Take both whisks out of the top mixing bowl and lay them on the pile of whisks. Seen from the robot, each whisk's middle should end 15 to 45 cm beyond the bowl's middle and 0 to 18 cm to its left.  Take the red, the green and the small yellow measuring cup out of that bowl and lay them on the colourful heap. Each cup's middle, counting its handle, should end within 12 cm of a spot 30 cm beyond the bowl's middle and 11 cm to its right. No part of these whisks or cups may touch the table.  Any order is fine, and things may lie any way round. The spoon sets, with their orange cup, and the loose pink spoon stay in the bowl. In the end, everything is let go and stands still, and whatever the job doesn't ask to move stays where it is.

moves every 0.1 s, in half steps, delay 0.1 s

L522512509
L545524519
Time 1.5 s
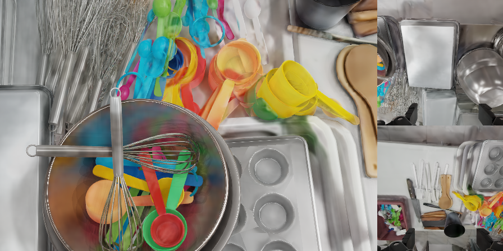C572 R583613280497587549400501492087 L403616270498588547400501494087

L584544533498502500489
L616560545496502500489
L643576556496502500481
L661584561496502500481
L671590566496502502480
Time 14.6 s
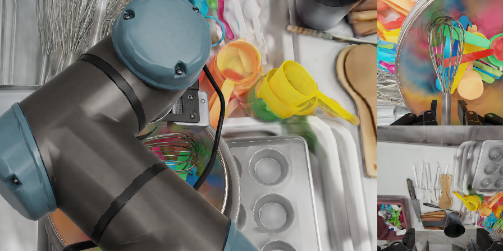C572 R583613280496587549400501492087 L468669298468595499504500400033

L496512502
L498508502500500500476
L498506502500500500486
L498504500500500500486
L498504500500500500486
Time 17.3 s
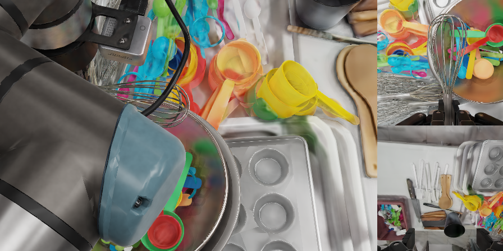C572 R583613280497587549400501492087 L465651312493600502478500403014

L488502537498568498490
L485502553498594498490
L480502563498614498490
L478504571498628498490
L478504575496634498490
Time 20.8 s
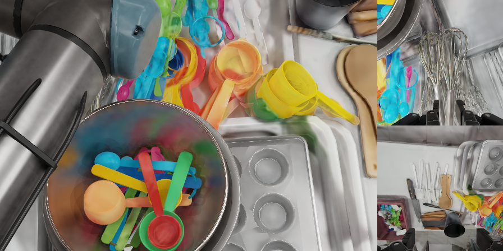C572 R583613280497587549400501492087 L458670342499600500404500527036

L569364342494436502535
L578386320492428502525
L583426304490424501519
L588458293490420499510
L590486287490418499505
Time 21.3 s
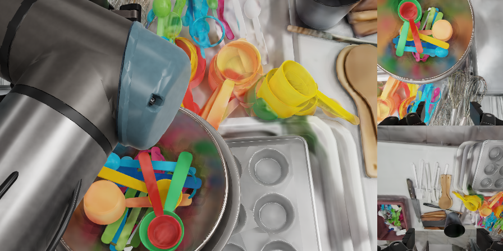C572 R583613280497587549400501492087 L470653317499600496400499492071

L592504285490418499500
L590524291490424499500
L588538297492430498500
L572554332494448498500
L556564365496466498500
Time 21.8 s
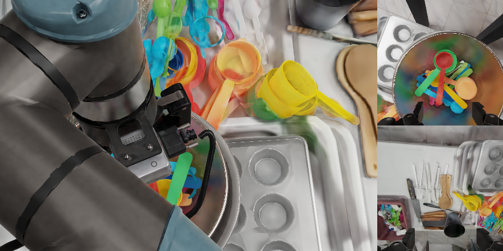C572 R583613280497587549400501492087 L484655286503600491411498455072

L535552412498480500500
L521536447498490500500
L510520470
L505510486
L502504492
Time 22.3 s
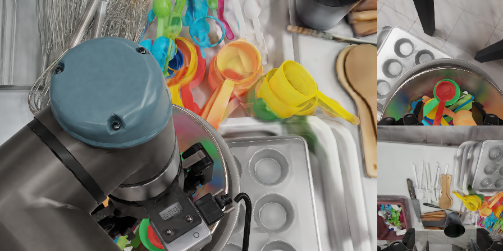C572 R583613280497587549400501492087 L488661276503599490415498447072

L500502496
hold
hold
hold
hold
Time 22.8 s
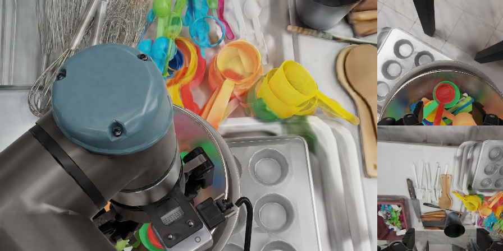C572 R583613280497587549400501492087 L489662275504599490415498447072

hold
L498522500
L498546498500502500500
L498574494500504498500
L498598492
L498600492500504500500
L498598492
L500586492
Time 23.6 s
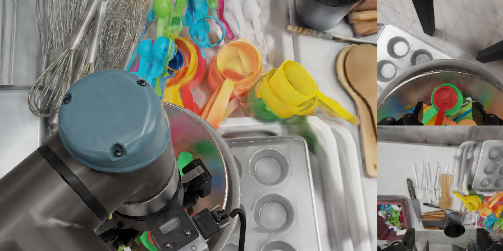C572 R583613280497587549400501492087 L488673274504599491414499448072

L500576492
L500554494500502500460
L500534496500502500460
L500520498500502500460
L500510500
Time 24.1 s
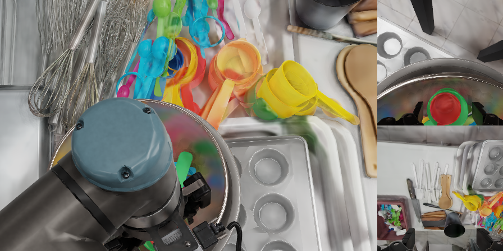C572 R583613280497587549400501492087 L488682273504599491414499449062

L502506500500500500460
L500504500500500500460
L500504500500500500460
L500504498500500500460
hold
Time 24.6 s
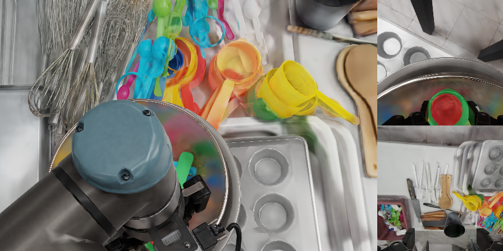C572 R583613280497587549400501492087 L488682274505599491414499449057

hold
L500474498
L500446498
L500396498
L502352502
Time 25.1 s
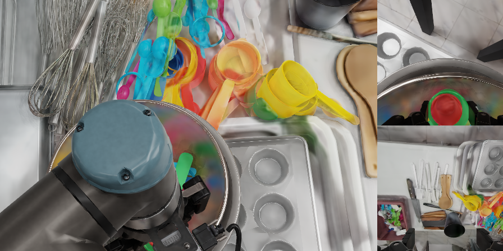C572 R583613280497587549400501492087 L488679273504599491414499449057

L511338527506496502490
L521336551512492507490
L528374572516488509490
L531410582520486509490
L526448566516490509490
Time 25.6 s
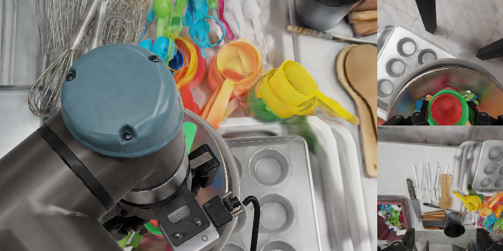C572 R583613280497587549400501492087 L491658279502600495415499447057

L517472547512492507490
L511486527506496504490
L505492514
L504496506
L502496504
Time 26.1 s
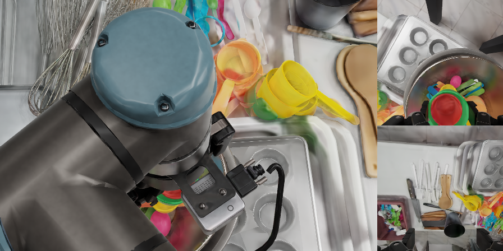C572 R583613280497587549400501492087 L493655285499600500417499444057

hold
hold
hold
hold
hold
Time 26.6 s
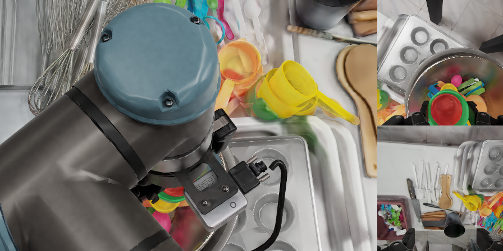C572 R583613280497587549400501492087 L493654285499600500417499444057

hold
L511500527500498498490
L523500553500496498490
L542498603500490498490
L558496641498488498490
L572500672498484498490
L579504693498484498490
L581526699498484498490
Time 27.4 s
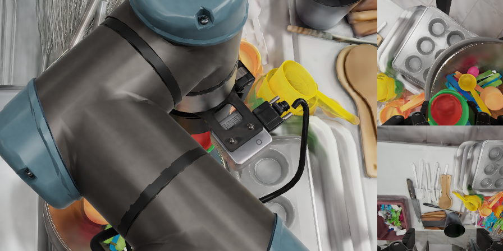C572 R583613280497587549400501492087 L501654303500600499420500439057

L581548701498484498490
L574590682498486498490
L567626666498488498490
L554650635498490500490
L544664611500494500490
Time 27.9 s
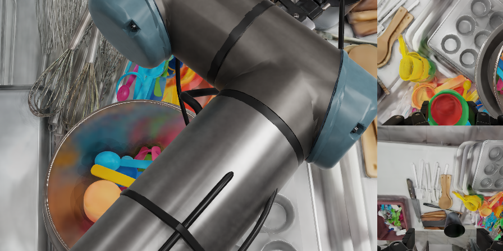C572 R583613280497587549400501492087 L513665331501600498425500434057

L530652578
L519638551
L510618529
L503602514
L500574506498498500514
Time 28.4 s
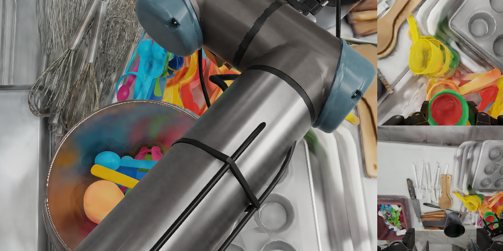C572 R583613280497587549400501492087 L517685340501600499426500433057

L498550504498498500514
L498528502498498500514
L498516500500500500514
L498510500500500500514
L498506500
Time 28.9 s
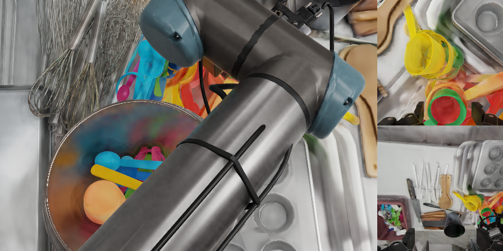C572 R583613280497587549400501492087 L517691341502600498426500432071

L498504500
hold
hold
hold
hold
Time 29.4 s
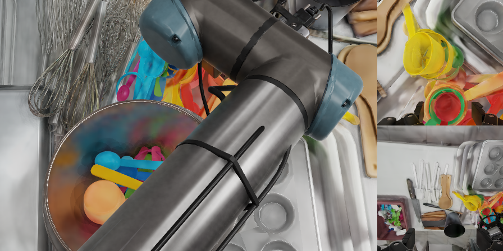C572 R583613280497587549400501492087 L517692341501600498426500432071

L500472500
L500444500
L491400481500504500500
L484360465500508500500
L471330442500512498492
L464316426500516498492
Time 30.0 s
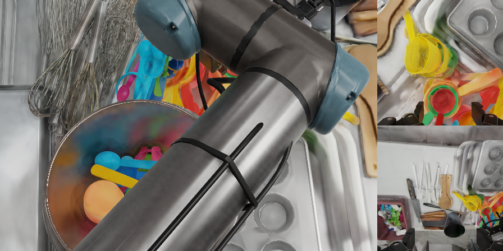C572 R583613280497587549400501492087 L515681338501600498425499434071

L453320401500520498489
L443330381500524498489
L430366356500528500492
L419398335500532500500
L412442321500534500500
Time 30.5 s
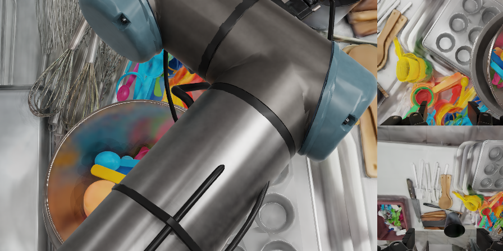C572 R583613280497587549400501492087 L507657322501600497418499443060

L406476312500536498500
L408512317500534498500
L412538325500530498500
L430556358500522498500
L446568391500514498500
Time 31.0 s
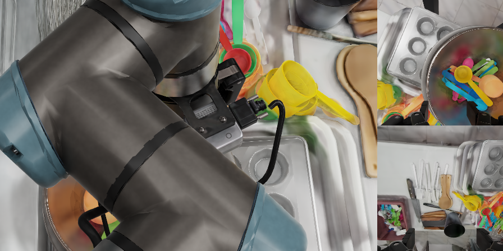C572 R583613280497587549400501492087 L494655298501600497410499456059

L466554430502508500500
L482536459
L491518477
L497508490
L500500494
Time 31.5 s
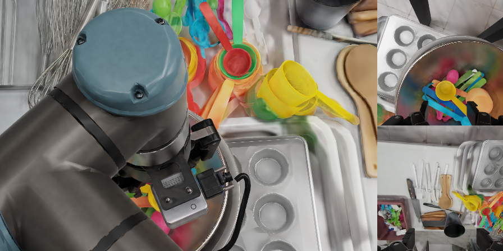C572 R583613280497587549400501492087 L489663287501600497408499461059

hold
L502496498
hold
hold
hold
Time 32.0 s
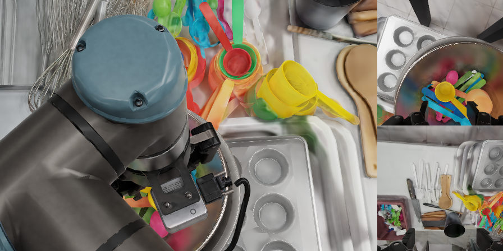C572 R583613280497587549400501492087 L489663287501600498408500461059

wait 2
L500524500
L500546498
L500576498
L500600496
L500602496
L500600496
L500588496
